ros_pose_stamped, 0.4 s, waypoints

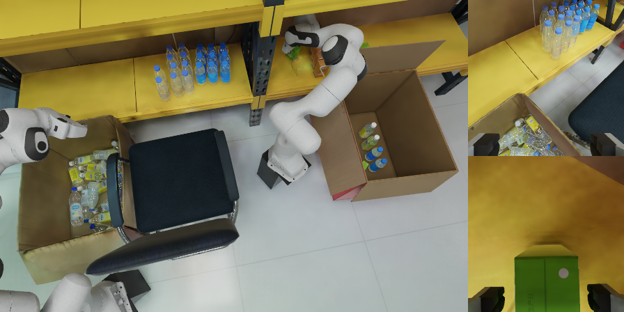R 435 -1025 457, 0 1 -100, 4 -100 -1, 69. L 574 152 755, 19 -46 -87, -92 -39 1, 73. Camera -223 -28 1734, 26 -22 -94, -63 -77 0
right_pose: {position: {x: 0.4355, y: -1.0247, z: 0.4572}, orientation: {x: -1.000, y: -0.022, z: 0.000, w: 0.004}}
right_gripper: {position: 0.0686}
left_pose: {position: {x: 0.5741, y: 0.1519, z: 0.7553}, orientation: {x: 0.805, y: -0.534, z: 0.215, w: 0.146}}
left_gripper: {position: 0.0728}

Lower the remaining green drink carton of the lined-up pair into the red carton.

right_pose: {position: {x: 0.4359, y: -1.0255, z: 0.4570}, orientation: {x: -1.000, y: -0.021, z: 0.002, w: -0.006}}
right_gripper: {position: 0.0705}
left_pose: {position: {x: 0.5740, y: 0.1518, z: 0.7553}, orientation: {x: 0.806, y: -0.533, z: 0.216, w: 0.145}}
left_gripper: {position: 0.0730}
